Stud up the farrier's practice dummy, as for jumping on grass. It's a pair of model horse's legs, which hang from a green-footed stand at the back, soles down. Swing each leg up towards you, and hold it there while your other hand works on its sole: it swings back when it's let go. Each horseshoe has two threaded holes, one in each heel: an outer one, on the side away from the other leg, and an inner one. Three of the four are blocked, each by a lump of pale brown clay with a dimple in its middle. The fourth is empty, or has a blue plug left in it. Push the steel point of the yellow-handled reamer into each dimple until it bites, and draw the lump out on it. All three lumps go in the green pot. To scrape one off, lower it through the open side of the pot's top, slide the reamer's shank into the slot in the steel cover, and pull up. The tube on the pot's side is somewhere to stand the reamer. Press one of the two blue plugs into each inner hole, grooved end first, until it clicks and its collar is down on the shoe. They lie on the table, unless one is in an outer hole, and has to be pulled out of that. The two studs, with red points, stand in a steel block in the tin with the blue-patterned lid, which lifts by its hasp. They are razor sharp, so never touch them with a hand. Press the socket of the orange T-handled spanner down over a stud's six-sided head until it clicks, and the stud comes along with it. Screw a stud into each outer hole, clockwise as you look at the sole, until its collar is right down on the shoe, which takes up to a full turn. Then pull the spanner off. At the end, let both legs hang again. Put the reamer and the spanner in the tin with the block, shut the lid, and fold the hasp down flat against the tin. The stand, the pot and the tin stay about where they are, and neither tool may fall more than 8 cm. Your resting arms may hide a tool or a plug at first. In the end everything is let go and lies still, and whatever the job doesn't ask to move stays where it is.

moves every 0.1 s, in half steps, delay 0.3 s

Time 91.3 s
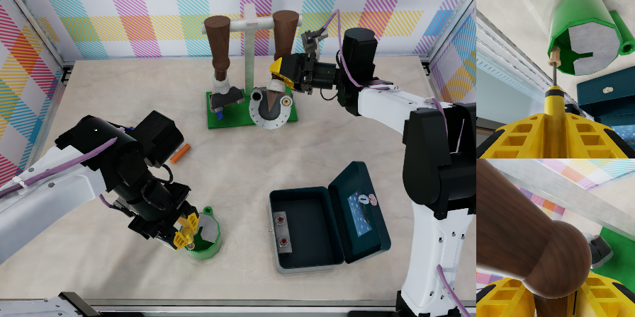C560 R521631384405513529524589539029 L479639288540587471552505585017

L510512516508500494490
L510512516507500495490
L509518515508500496490
L506518515507500498490
L504524514508500499490
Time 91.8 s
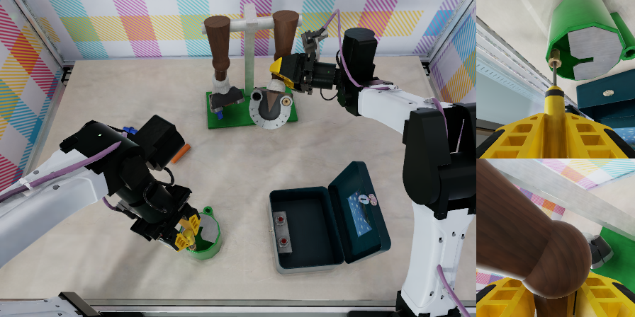C560 R521631384405513529524589539029 L479641288541586471552504585017

L506520515508500499490
L506518515508500499490
L506510515507500501490
L506506515506500499490
L506506521506500499490
